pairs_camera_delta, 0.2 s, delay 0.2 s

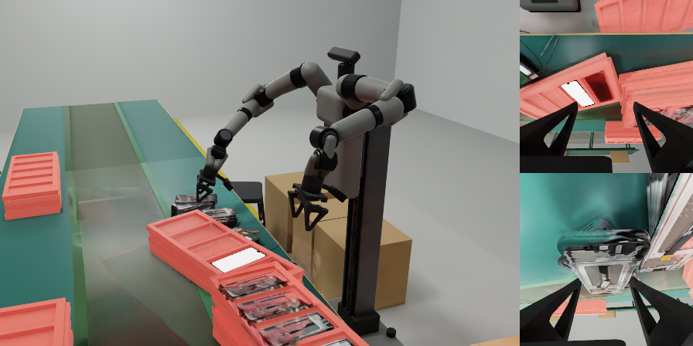R -243 91 2027, -42 86 27, 9 34 -94, 76. L 118 133 1417, -24 94 25, 34 32 -89, 89. Camera 860, 0 -94 -34

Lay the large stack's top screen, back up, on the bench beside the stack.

R: position x=+1 y=-16 z=-8 rotation rx=-0.1 ry=+0.0 rz=-0.1 grip=-16 | L: position x=+0 y=+0 z=+0 rotation rx=-0.1 ry=+0.0 rz=+0.0
